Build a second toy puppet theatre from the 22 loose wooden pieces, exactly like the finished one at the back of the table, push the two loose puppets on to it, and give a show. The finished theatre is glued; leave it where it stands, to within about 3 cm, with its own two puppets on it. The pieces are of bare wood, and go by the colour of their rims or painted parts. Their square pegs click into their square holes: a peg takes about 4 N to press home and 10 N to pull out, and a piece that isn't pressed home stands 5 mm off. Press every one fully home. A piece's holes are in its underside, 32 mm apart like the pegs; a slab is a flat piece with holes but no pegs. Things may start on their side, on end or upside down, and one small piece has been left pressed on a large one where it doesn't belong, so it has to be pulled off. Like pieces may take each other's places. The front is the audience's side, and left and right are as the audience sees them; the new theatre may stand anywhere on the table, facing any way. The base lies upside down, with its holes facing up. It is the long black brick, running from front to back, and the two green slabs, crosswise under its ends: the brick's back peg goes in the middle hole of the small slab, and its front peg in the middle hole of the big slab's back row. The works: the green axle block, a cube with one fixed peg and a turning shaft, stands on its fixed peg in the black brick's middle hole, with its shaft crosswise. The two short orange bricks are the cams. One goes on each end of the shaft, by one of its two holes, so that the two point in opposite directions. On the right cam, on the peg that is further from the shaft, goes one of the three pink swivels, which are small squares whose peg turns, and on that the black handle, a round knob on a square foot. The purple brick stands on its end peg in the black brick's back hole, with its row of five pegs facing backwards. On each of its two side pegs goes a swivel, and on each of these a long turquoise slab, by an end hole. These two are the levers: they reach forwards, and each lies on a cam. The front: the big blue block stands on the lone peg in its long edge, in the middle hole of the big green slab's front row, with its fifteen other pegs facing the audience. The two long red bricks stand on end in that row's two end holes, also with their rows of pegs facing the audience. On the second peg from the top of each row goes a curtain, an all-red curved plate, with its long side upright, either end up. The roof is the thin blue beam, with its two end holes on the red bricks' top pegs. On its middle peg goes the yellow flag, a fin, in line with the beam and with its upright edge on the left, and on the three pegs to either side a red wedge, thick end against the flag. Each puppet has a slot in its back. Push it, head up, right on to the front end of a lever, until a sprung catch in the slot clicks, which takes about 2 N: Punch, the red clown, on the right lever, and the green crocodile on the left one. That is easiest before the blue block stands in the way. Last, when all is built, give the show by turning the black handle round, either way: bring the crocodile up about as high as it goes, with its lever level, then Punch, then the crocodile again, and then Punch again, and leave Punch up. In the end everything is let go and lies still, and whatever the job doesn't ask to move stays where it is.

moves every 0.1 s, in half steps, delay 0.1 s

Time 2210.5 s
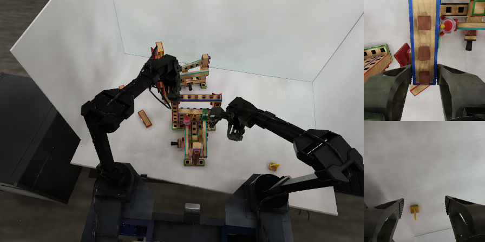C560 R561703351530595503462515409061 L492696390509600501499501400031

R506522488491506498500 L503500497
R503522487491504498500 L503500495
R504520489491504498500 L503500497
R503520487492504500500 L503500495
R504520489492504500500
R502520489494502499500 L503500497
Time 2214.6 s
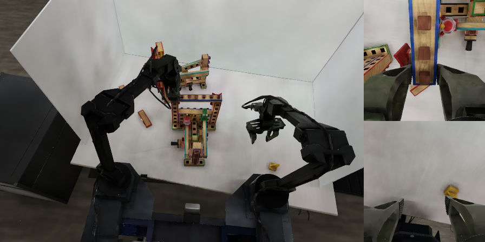C560 R585715346503596473401500489061 L492696390509600501499501400031

R522532470487548507500 L505500495
R520530471487550507500 L503500497
R518532471487548507500
R518528471490550509500 L503500497
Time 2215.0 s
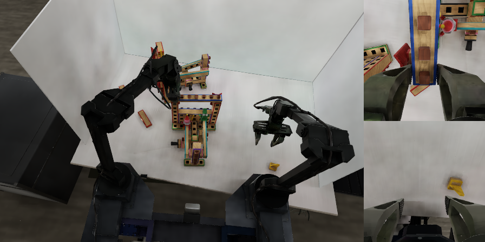C560 R589718344493595471401497517061 L492696390509600501499501400031

R516528470490550509500 L503500497
R514528472490550509500 L503502495
R514528470490548509500 L501502496
R514528470490548509500 L503500495
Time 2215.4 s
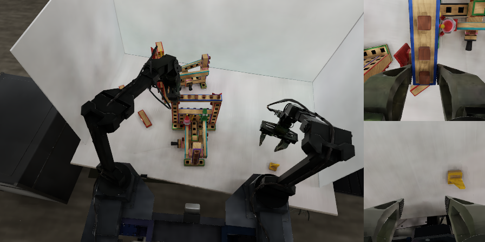C560 R594720342482595473410496544061 L492696390509600501499501400031

R512526473490550511500
R510526473490550511500
R510526473490550511500 L503500495
R510524471490548511500 L503498497
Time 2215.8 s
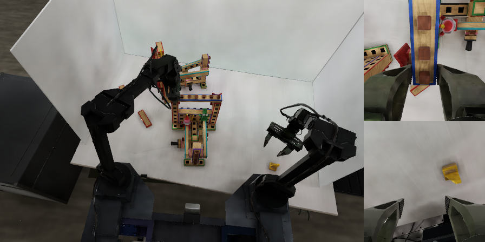C560 R598722339472593477426495567061 L492696390509600501499501400031

R510524473490550511500
R508524473490550511500 L503500495
R504524474491550512500 L503500495
R506524474491550512500
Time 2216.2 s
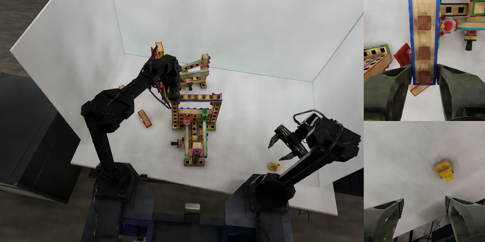C560 R602724337464592484448495585061 L492696390509600501499501400031

R506522474491550512500 L503500497
R504522474493550512500 L503498497
R504522474493548512500 L503500497
R502522475491548514500
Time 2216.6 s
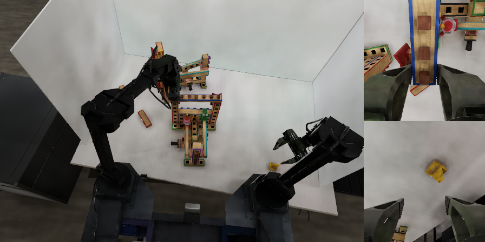C560 R606726334458590493474495596061 L492696390509600501499501400031

R503522477493550514500 L503500495
R503520477493550514500
R501520477493548514500
R499520478493544514500
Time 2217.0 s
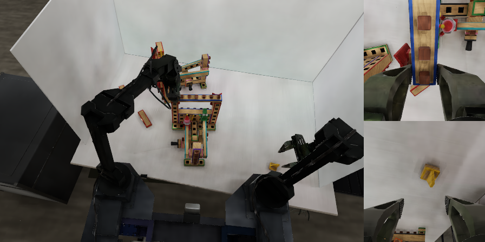C560 R610727331454589503501497600061 L492696390509600501499501400031

R497520478493540514500
R496518482495536514500 L503502497
R494516483494534512500 L503500495
R489514488496524511500 L503498497
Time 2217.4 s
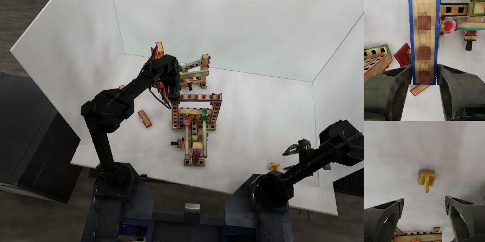C560 R613728329453587512523499597061 L492696390509600501499501400031

R485518489496518511500 L503498497
R479524490496516511500
R477526491496516509500 L501500496
R480520494498512509500 L503500497
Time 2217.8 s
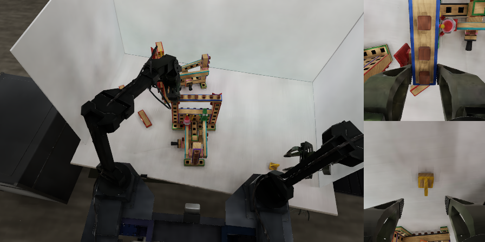C560 R613730328453587516531500595061 L492696390509600501499501400031

R480514494498506509500 L503500495
R480512492498506509500 L501502496
R480512494498506509500 L501500496
R480512492498506509500 L501500496
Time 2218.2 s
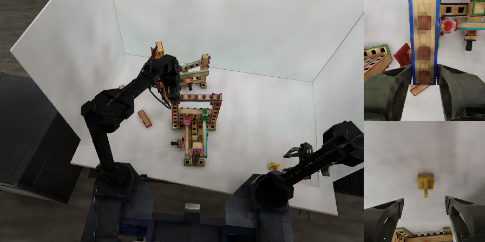C560 R613731328453587517533500594061 L492696390509600501499501400031

R482510494498506509500 L503500495
R482510494498504509500 L503500495
R482510494498504509500
R480510494498504509500
R482512494498504509500 L503500495
R484510493497504507500 L503500495
R482510494498504509500
R482510494498504509500 L503500495
R482510494498504509500
R482510492498504509500
R482510494498504509500 L503500495
R482510494497504507500 L501502496
R482510494498504509500 L503500495
R482510494498504509500 L501500496
R482510494498504509500 L501500498
R482510494498504509500 L503500495
R482510494498504509500 L503500495
R482510494498504509500 L501500496
R482510494497504507500 L503500497
R484512493497504507500
R475524491496506509500
R469536489494508512500 L503502495
R459544491494504512500 L503500495
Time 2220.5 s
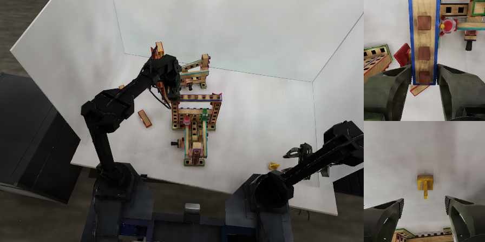C560 R613732328453587517535501594061 L492696390509600501499501400031

R454546496496502511500 L501500496
R455546500498500509500 L503502497
R455544500498502509500 L503500497
R461534499496502509500 L503500495
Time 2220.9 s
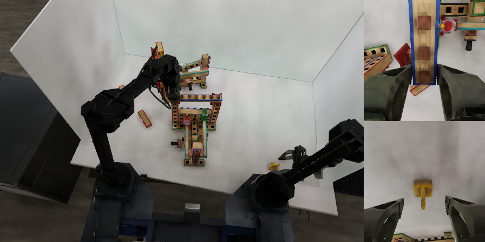C560 R609739328452586517535501594061 L492696390509600501499501400031

R466530496496502507500 L503502495
R464526494496502509500
R464524494498502509500 L503498497
R463524492496502509500
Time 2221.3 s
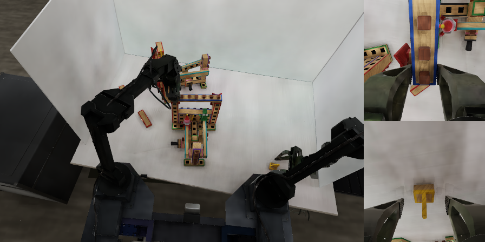C560 R607743329452586517535501594061 L492696390509600501499501400031

R465520492496502509500 L503502497
R465520492496500507500 L503500497
R463520490496502509500 L503500495
R467516491496502509500 L503500495
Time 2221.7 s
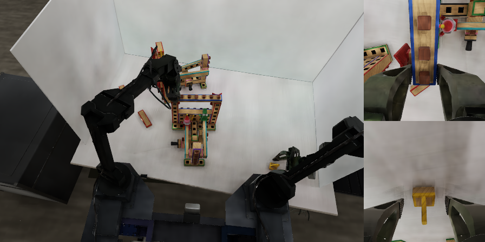C560 R606745330452586517535501594061 L492696390509600501499501400031

R471512490496502509500
R473508490496502507500
R473508490496502507500 L503502497
R473508488496502507500
